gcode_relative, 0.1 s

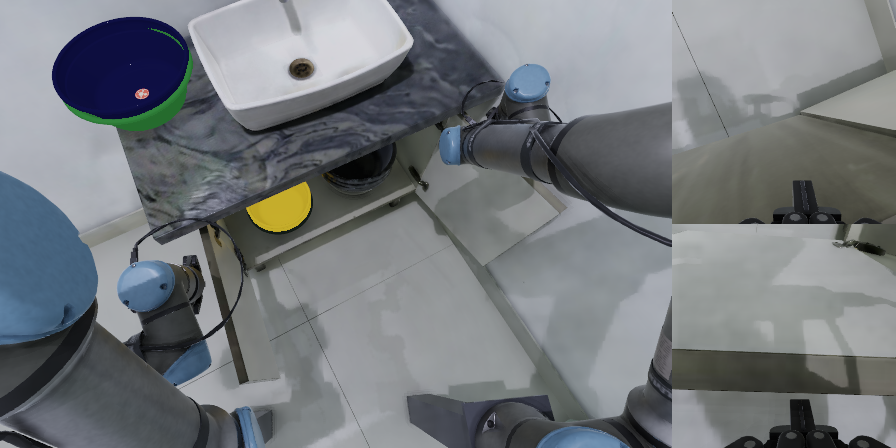R 711 -507 -80, 24 -28 -93, 81 58 3, 0. L 373 301 -83, 24 10 -97, 97 1 24, 0. Camera 155 4 752, 38 -4 -93, -9 -100 0

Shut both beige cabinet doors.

T1 G91 G1 X-0.3 Y0.2 Z-3.1 A0.5 B0.1 C-0.1 S0.4
T2 G91 G1 X0.9 Y-1.8 Z-3.2 A-0.3 B-0.2 C-0.3 S0.0
